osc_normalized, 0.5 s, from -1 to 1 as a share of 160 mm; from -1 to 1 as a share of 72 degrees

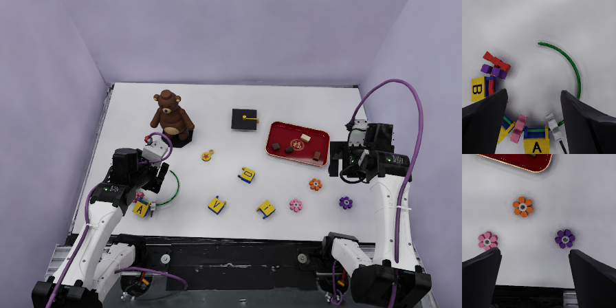R 226 -334 196, 57 0 -82, 0 -100 0, 69. L 246 260 130, 71 -23 -66, -43 -89 -15, 57. Camera -172 12 949, 52 0 -86, -1 -100 0

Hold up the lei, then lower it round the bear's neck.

[0.000, 0.000, 0.000, 0.000, 0.000, 0.000, -0.61, -0.251, 0.188, -0.109, 0.021, -0.002, 0.032, -0.32]
